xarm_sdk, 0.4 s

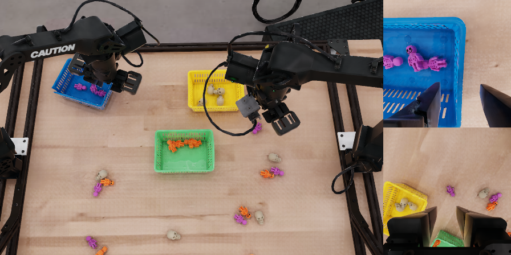R 110 -203 138, 7 -1 -100, -89 -45 -6, 29. L 210 203 77, 4 13 -99, -33 -94 -14, 29. Camera -271 -28 1006, 36 0 -93, -2 -100 -1
right.set_servo_cartesian([109.8, -203.0, 137.7, -176.5, -2.6, -63.1])
right.set_gripper_position(312)
left.set_servo_cartesian([210.0, 202.7, 76.6, -172.1, 0.5, -19.1])
left.set_gripper_position(314)

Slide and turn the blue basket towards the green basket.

right.set_servo_cartesian([109.7, -202.9, 137.7, -176.5, -2.6, -63.2])
right.set_gripper_position(324)
left.set_servo_cartesian([210.7, 203.8, 66.7, -172.2, 0.5, -19.8])
left.set_gripper_position(321)
